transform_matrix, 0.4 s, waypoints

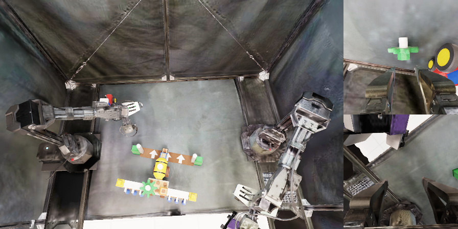R -270 -280 175, 0 1 -100, 56 83 1, 62. L 213 218 92, 53 -1 -85, -20 97 -13, 35. Camera -276 10 1033, 42 -2 -91, -5 -100 0
right matrix: -0.827 0.562 0.004 -0.270 0.562 0.827 0.006 -0.280 0.000 0.007 -1.000 0.175; gripper: 0.062
left matrix: -0.826 -0.195 0.528 0.213 -0.237 0.971 -0.012 0.218 -0.511 -0.135 -0.849 0.092; gripper: 0.035

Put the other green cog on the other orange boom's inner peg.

right matrix: -0.827 0.563 0.004 -0.270 0.563 0.827 0.006 -0.280 0.000 0.008 -1.000 0.176; gripper: 0.063
left matrix: -0.823 -0.203 0.531 0.243 -0.248 0.969 -0.014 0.217 -0.512 -0.143 -0.847 0.046; gripper: 0.056
